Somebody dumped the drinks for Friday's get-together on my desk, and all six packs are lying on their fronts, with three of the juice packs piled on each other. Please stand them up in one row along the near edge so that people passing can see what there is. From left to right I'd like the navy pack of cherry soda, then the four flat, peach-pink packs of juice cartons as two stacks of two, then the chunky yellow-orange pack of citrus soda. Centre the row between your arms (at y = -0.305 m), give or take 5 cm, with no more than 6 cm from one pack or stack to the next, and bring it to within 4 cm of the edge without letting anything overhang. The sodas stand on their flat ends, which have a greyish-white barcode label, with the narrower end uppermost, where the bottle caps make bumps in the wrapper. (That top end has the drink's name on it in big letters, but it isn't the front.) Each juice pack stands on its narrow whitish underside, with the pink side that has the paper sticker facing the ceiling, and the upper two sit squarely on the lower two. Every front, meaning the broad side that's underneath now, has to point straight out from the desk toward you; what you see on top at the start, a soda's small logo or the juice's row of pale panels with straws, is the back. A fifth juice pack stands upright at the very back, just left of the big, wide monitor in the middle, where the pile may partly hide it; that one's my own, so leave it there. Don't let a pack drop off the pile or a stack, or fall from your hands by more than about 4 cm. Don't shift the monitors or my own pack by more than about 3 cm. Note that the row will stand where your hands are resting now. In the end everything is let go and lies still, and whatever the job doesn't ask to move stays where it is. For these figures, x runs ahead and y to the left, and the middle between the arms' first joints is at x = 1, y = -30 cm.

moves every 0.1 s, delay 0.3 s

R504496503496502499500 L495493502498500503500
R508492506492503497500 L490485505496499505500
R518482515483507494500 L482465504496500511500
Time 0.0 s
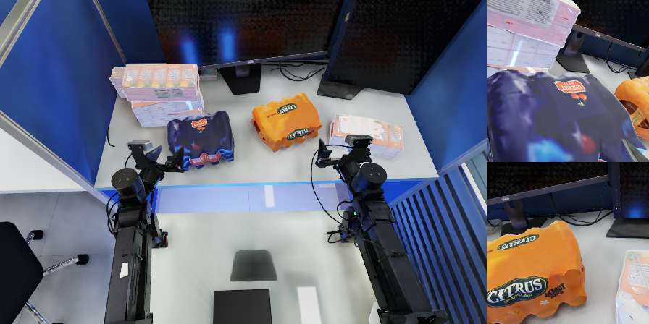C562 R571669362478513597596520520088 L447669355534514593587457474088

R525478523476509492500 L477452501494502515500
R531482534471510492500 L475444495493503519500
R536491540468510493500 L477445490491504521500
R539503543468509495500 L479449485488503522500
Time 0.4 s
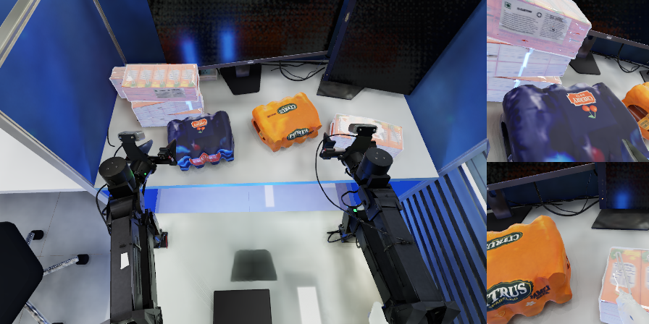C562 R576665366485530594598517510088 L440660357529522593591464480088

R540511542469508496500 L482453483487501523500
R541522539471507498500 L490468483489500517500
R542527535473506499500 L494481485491499511500
R541533529475505500500 L498495490494499504500
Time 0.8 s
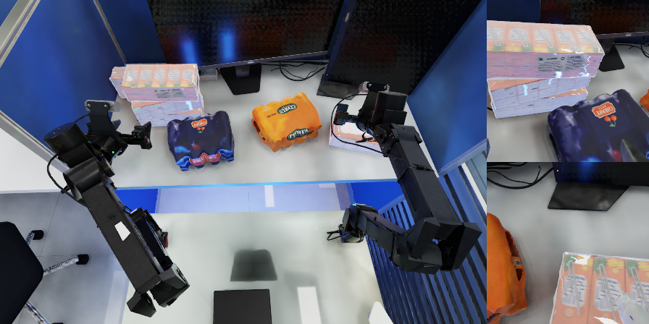C562 R589661383501565576599508492088 L429635354520539590598487484088

R540537526477505501500 L500501496497500501500
R537540519479504502500 L501502498
R535539514480504503500
R525529506485502503500
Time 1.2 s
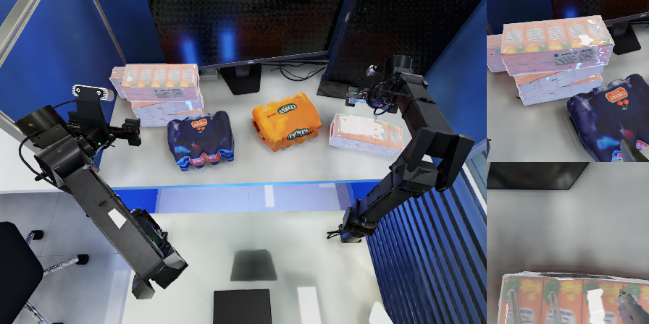C562 R606672399507587549598502482088 L427627350513550586599499486088

R516520501490501502500
R506507499495500501500
R501502499
R499499498
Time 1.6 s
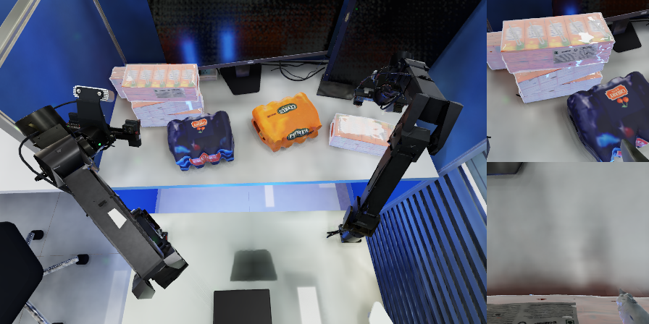C562 R618686405507596528597500477088 L427628350513550585599499486088

R499499498
R499499498
R499499498
hold
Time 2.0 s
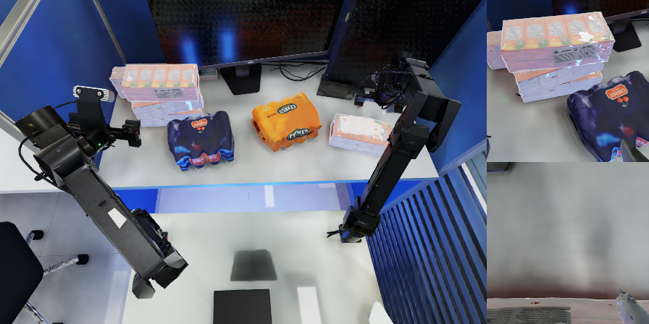C562 R619687406506596526597500477088 L427628350513551585599499486088

hold
hold
hold
R499504500
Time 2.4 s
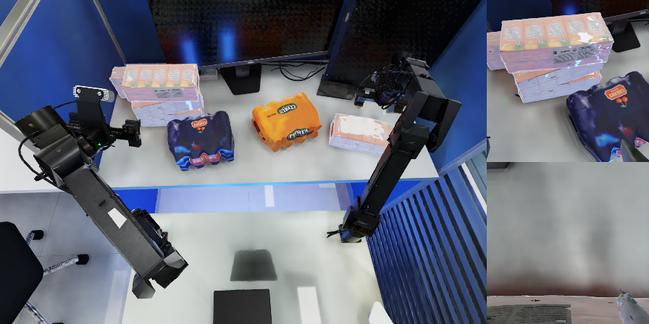C562 R619687405506597525597500477088 L427628350513550585599499486088

R498508500
R498518500
R498526500
R498524496
R497518494500501500500
R497511490498501501500
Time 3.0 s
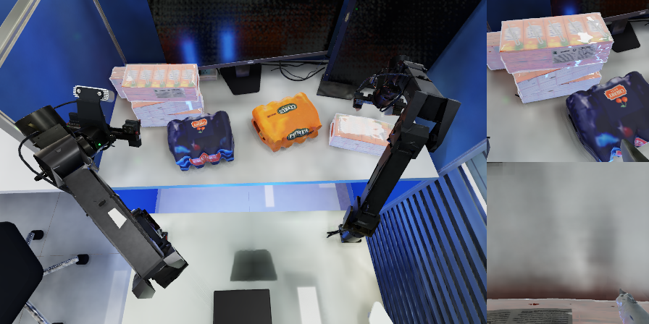C562 R618691405506597525597500477088 L427628350513550585599499486088

R495507485495501502500
R493509479492500502500
R491511475490499503500
R490511471490498503500
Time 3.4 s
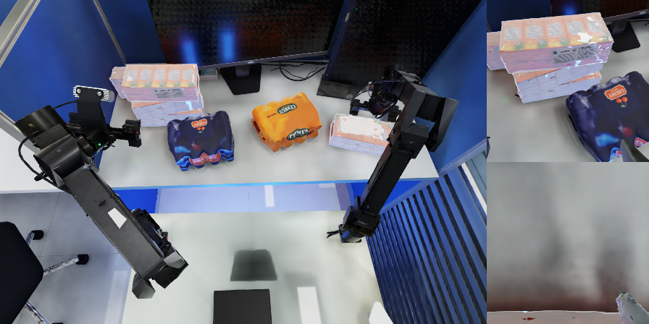C562 R618697403506597525597500476088 L427628350513550585599499486088

R489511469490497503500
R488511467490496503500
R488511467490496503500
R488511466491495503500
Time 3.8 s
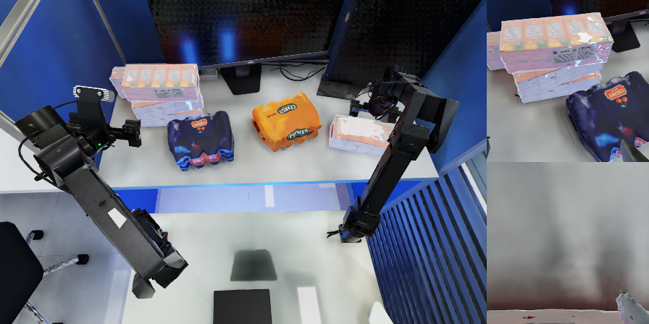C562 R617697401506597525597500477088 L427628350513550585599499486088

R488511465491495503500
R487511462491493503500
R487510460492492503500
R487510456492491503500
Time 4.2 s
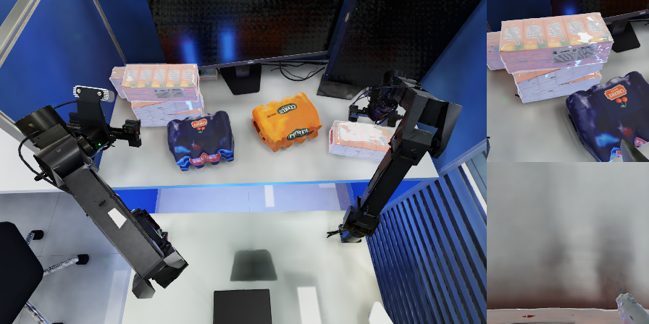C562 R615697396504597525598500483088 L427628350513550585599499486088

R488509455492491502500
R489509455492490502500
R490509455492490502500
R491509457492491501500
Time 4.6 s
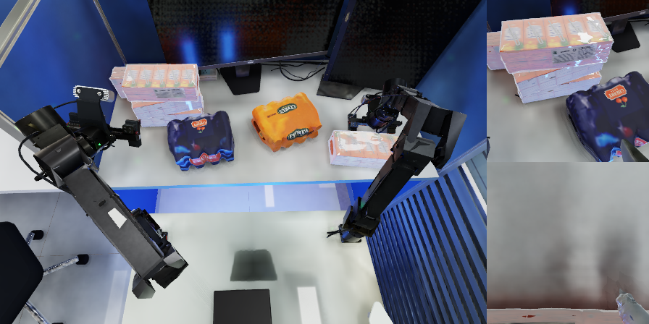C562 R612697387501597525600501493088 L427628350513550585599499486088

R492509458492491501500
R494508462493492501500
R495507466494492501500
R496507469494493501500
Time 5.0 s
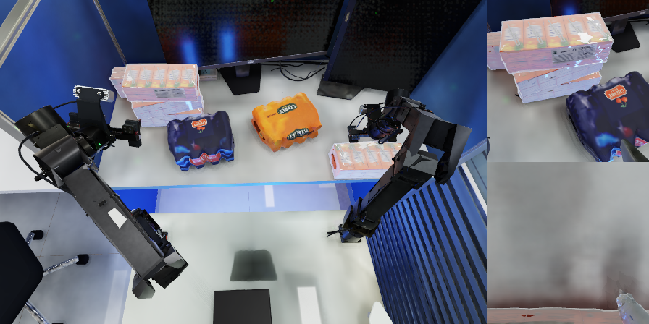C562 R609697377498597525600501505088 L427628350513550585599499486088

R497506471494493500500
R498507474494495500500
R499507477494497500500
R499508480493499500500
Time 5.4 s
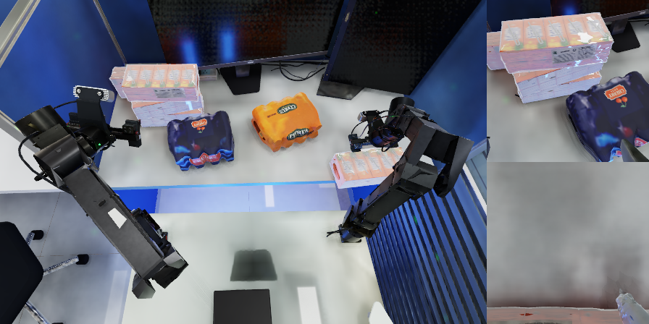C562 R608696370495596526599501515088 L427628350513550585599499486088

R500508482493500500500
R500508485493500500500
R500507487494500499500
R501505490496500499500
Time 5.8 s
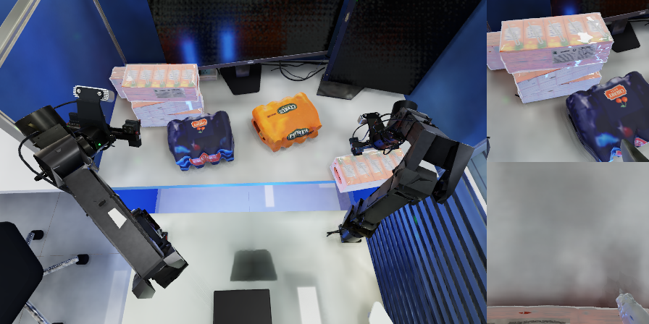C562 R608696368494596527598501519088 L427628350513550585599499486088

R501504494498500499500
R501503496
R501502496498500499500
R501503496
R501503496
R501503496
R501503495
R501503495
R500503496
R500502496
R501502496
R501502496
R500502496
R501502497
R501502498
R501501497
R501501498
R501501498
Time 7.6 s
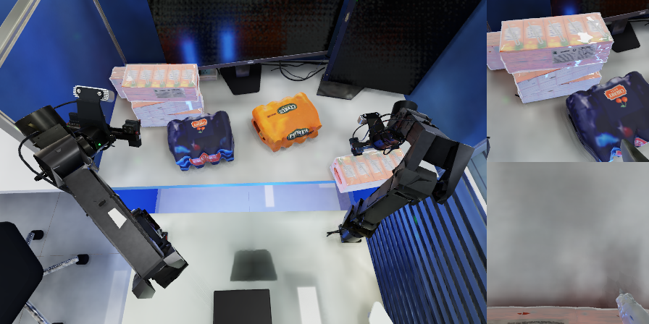C562 R608696368494596527598500519088 L427628350513550585599499486088

R501501498
R501501498
R501501498
R500501498
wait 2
R500500501
R500500503
R499496507
R498492511
R497481512
R495470513504500503500
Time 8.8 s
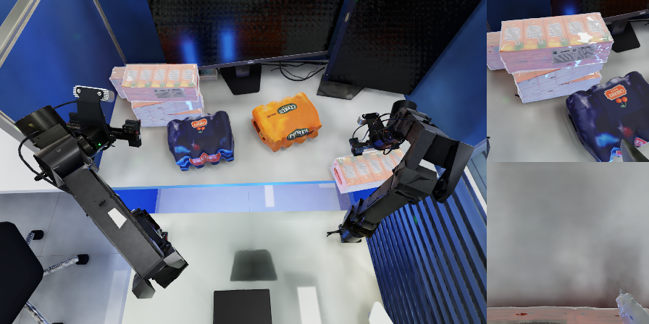C562 R609696368495597526598500519088 L427628350513550585599499486088

R490462517506497504500
R485457519508495505500
R469460523506486506485
R455463527505478507485
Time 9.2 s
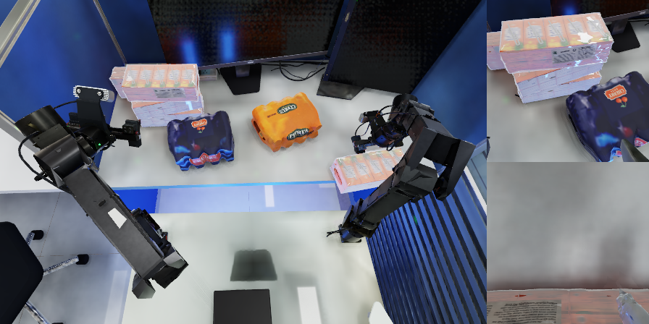C562 R610691367499598519598498519088 L427628350513550585599499486088

R440470530503470509491
R432475530502467510500
R425479529502465511500
R424480527503465512500
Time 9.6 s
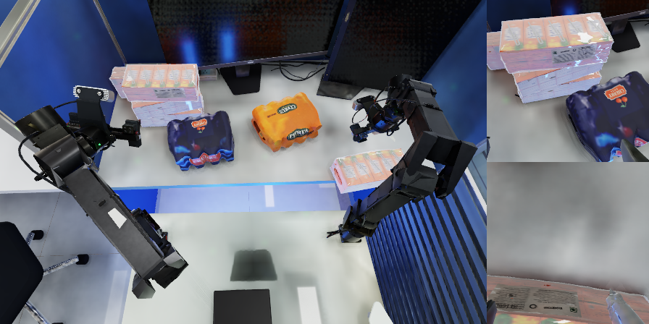C562 R600679372494599516592499539074 L427628350513550585599499486088

R422482524503466513500
R421482522503467513500
R420483518504468513500
R420484515505469513500
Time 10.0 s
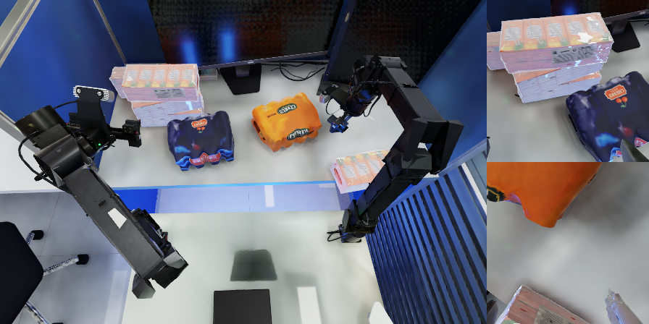C562 R577674379484599505565506576073 L427628350513550585599499486088

R419485512505470513500
R418487510505470513500
R418493507505470512500
R419498505505470511500
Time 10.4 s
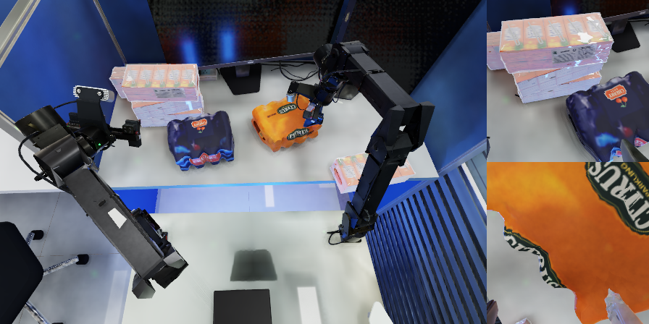C562 R551671384479598497527509596073 L427628350513550585599499486088

R425506504504471509500
R432512503504473507500
R449511503503481506500
R462506502502487507500
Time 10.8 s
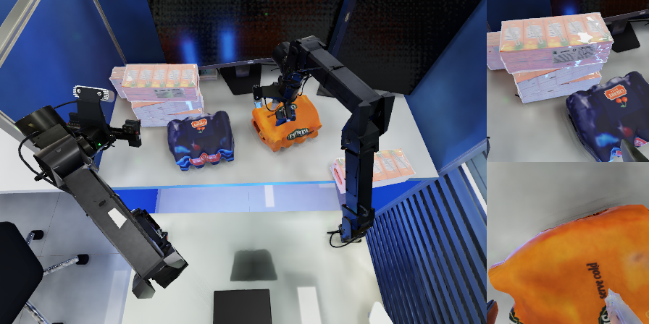C562 R525673386478597491486506599073 L427628350513550585599499486088

R476497502501494508500
R482493501501498509500
R483490500501500509500
R483490500500501509500
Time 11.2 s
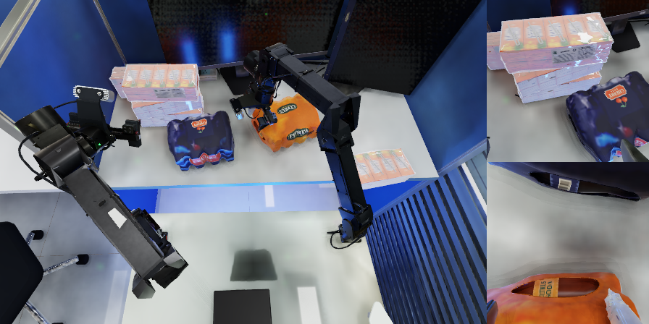C562 R512680387483598489463504593073 L427628350513550585599499486088

R483488500501501510500
R483489500500501510500
R485491499500501508500
R490493499500501506500
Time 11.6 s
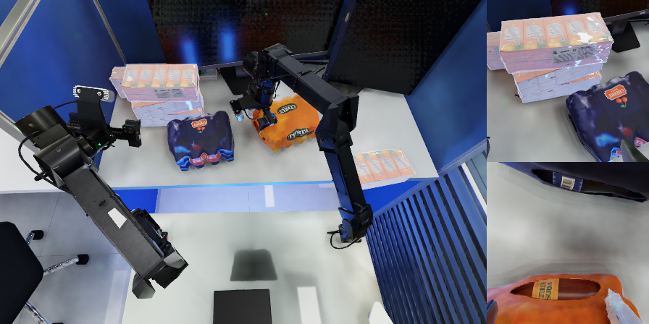C562 R512681386484598488461504592073 L427628350513550585599499486088

R494495499500500503500
R498497500
hold
hold
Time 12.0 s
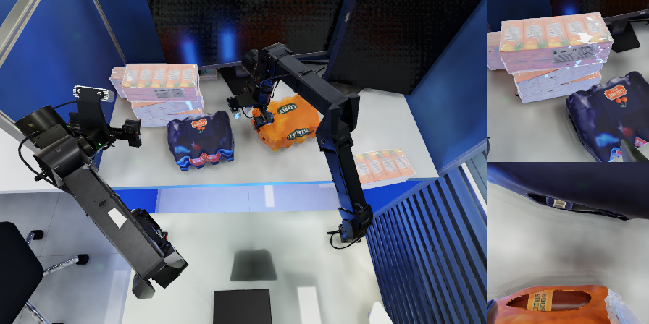C562 R509679386477597489462501592073 L427628350513550585599499486088

hold
R500505500
R500508500
R500517501
R500524502
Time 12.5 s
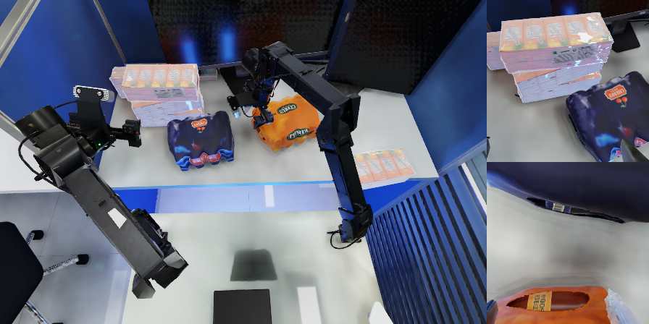C562 R508678386476596489462501592073 L427628350513550585599499486088

R501525503
R502522505
R506514507
R510508508502501499500
